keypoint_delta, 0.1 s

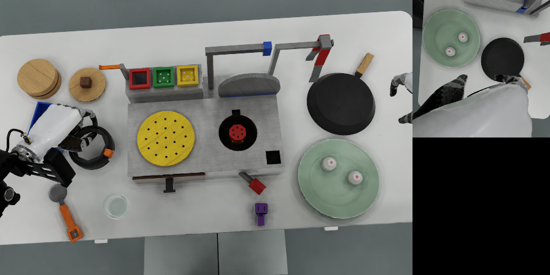R 329 651 261, -19 98 5, -21 -9 97, 42, tips -1 119 195, 1 178 210, -15 120 159, -37 126 154, -58 132 150. L -275 808 274, 56 82 14, 19 -29 94, 8, tips 6 113 199, 7 157 212, 18 115 159, 40 119 155, 62 123 151. Camera 866, -3 95 30, 100 3 0

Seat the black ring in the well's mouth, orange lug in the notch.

R500500500502501494499500505t500501500i500500500 L499492501498502493501497508
